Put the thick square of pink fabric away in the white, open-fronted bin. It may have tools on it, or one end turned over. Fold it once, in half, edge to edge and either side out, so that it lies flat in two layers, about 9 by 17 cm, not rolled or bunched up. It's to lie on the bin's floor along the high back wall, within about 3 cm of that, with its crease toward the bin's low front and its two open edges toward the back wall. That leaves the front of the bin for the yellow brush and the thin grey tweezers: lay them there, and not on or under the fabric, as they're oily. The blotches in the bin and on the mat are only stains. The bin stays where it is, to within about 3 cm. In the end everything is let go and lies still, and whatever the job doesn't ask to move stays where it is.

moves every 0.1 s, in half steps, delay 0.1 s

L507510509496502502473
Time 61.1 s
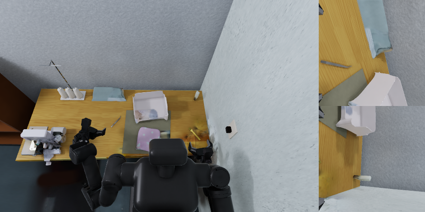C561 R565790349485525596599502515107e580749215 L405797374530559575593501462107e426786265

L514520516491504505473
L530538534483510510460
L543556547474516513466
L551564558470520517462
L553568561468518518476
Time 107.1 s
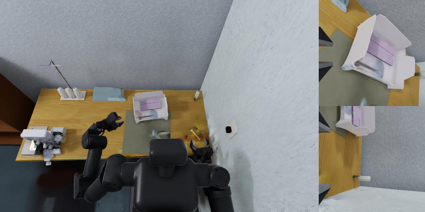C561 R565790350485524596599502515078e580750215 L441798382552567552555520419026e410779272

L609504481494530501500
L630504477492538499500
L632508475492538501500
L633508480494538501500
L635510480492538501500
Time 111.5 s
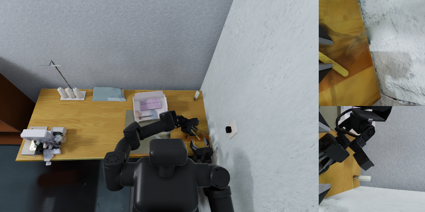C561 R565790349485524596599502515078e580750215 L571832373568571482474500404031e465769339

hold
L500502498500500500469
L500502498500500500469
L500502498500500500482
L500502498500500500489
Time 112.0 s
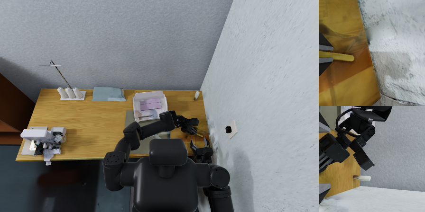C561 R565790349485524596599502515078e580750215 L572831373568571482474501404012e464769339

L500502498500500500489
L498502500500500500489
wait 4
L492492501
L485484504500498500490
L469462510500494500490
L458442515500492498490
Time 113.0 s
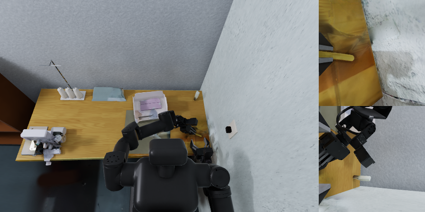C561 R565790349485524596599502515078e580750215 L567830373567572483476499403012e458769339

L437436525502488496490
L420440527502484498490
L406446529500480498490
L402448525500480496490
L396450526502478498490
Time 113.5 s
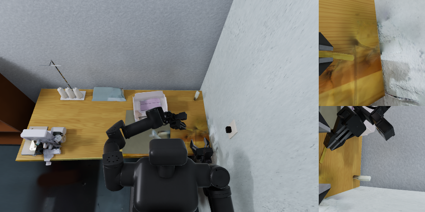C561 R565791349485524596599502515078e580750215 L548818379569572492489500401012e440768338

L396450528502478498490
L400452530502480498490
L401458537502480498490
L411466552502480498490
L416476565500480498490e466494480
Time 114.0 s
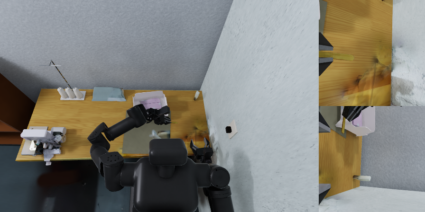C561 R565791349485524596599502515078e580750215 L518808388569572508511500401012e419765331

L423484573500482498490e479496487
L424492578500482498490
L441510574502486498490
L456524567502490498490
L480544550
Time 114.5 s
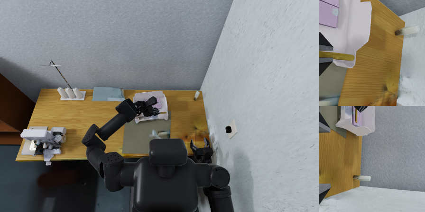C561 R565791349485524596599502515078e580750215 L501809404568571517523500403012e414764329

L496558538
L504556519
L503548508
L506526503
L506512501
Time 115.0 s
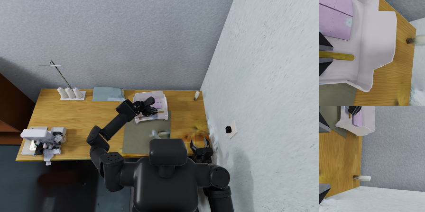C561 R565791349485524596599502515078e580750215 L499823411568572517525500403012e419766330

L508500503502500500514
L508496501500500500508
L508496499500502498505
L506496499
L506496501
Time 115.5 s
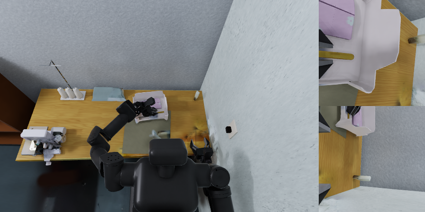C561 R565791349485524596599502515078e580750215 L499824411568571518525501403019e419767330

L506496501
L504496500
L502496502
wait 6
L500486500
L498474500
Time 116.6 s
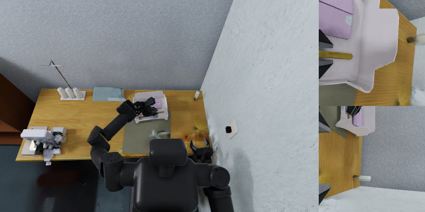C561 R565791349485524596599502515078e580750215 L500823411568571517524500403019e419766330

L486446498502498502500
L476426495504494502500
L455412489510488503500
L436412476511484505500
L421420467513482506506
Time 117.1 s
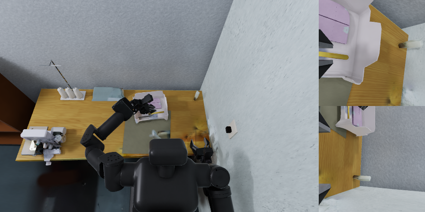C561 R565791349485524596599502515078e580750215 L491805408564572526532505405019e409761325

L418424464515480506506e435484434
L408442461513480508507e438484424
L404454458513480506500
L402468460511480507500
L404474460509482507500
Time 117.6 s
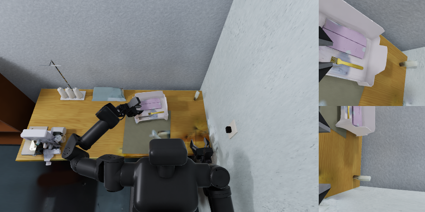C561 R565791349485524596599502515078e580750215 L471790400555571544547517413027e394755310

L429482471507488505500
L450490480505492505500
L477498487
L493502495e501504492
L500504496e504512498
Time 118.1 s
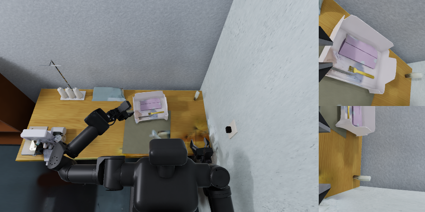C561 R565791349485524596599502515078e580750215 L457786395549570552553524419027e386746297

hold
hold
hold
hold
hold
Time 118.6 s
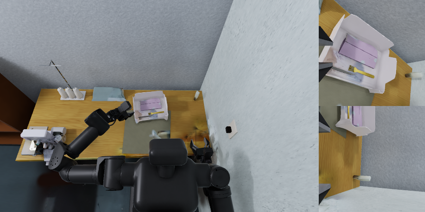C561 R565791349485524596599502515078e580750215 L457786395549569552553523419027e386747297

hold
hold
hold
hold
hold
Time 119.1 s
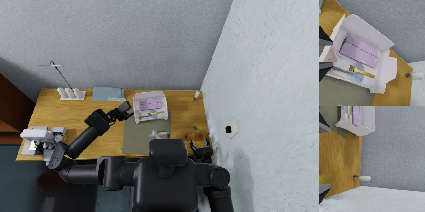C561 R565791349485524596599502515078e580750215 L457787395549570552553523419027e386747297

hold
hold
hold
hold
